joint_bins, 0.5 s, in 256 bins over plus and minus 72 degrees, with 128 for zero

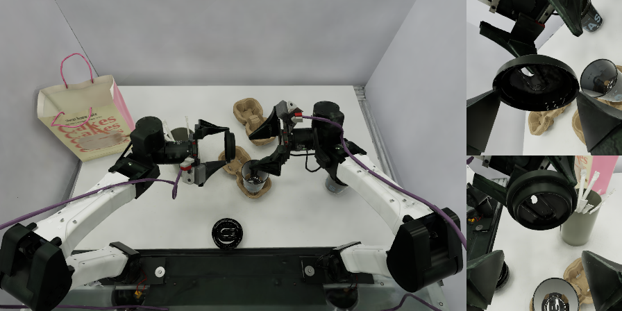R joints 19 77 54 5 -70 -12, 266 -52 259, 2 99 -10, 100 -3 -7, 94. L joints -28 70 46 14 58 61, 267 29 271, 8 -99 -9, -61 2 -79, 89. Camera -112 10 854, 52 -1 -86, 0 -100 1

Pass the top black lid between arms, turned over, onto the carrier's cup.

128 128 126 135 128 133 255 128 128 128 130 128 126 232
